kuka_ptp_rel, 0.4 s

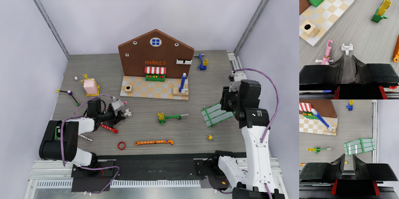R joints -6 49 60 -51 -4 -4, 244 -320 235, 76 -1 -65, 0 -100 1, 26. L joints -6 84 23 17 46 35, 280 171 26, 43 -76 -49, -87 -50 1, 27. Camera -162 7 966, 50 1 -87, -1 -100 -2

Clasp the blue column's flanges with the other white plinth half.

L: PTP_REL {A1 -1.36, A2 2.53, A3 0.02, A4 3.08, A5 -0.99, A6 -1.10}
